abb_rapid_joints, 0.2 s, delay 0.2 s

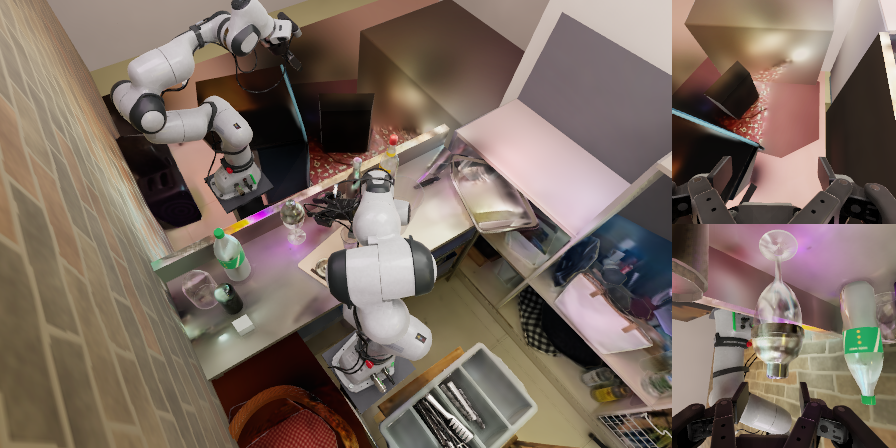R joints 22 -15 34 -155 97 111 42, 75 11 262, -55 76 -35, -81 -58 2, 57. L joints 4 -65 6 -159 4 123 6, 349 531 417, 50 3 -87, 1 -100 -2, 90. Camera -283 -635 1368, 30 42 -86, 81 -58 0
T_ROB_R: MoveAbsJ [22.0,-15.2,34.2,-155.2,97.5,110.9,41.7], vmax, fine, tool0;
T_ROB_R: g_MoveTo 57.4;
T_ROB_L: MoveAbsJ [3.7,-64.7,6.1,-158.7,4.0,123.4,5.9], vmax, fine, tool0;
T_ROB_L: g_MoveTo 89.6;

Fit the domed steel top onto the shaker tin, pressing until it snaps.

T_ROB_R: MoveAbsJ [22.3,-13.9,34.7,-154.2,99.5,112.0,40.3], vmax, fine, tool0;
T_ROB_R: g_MoveTo 57.7;
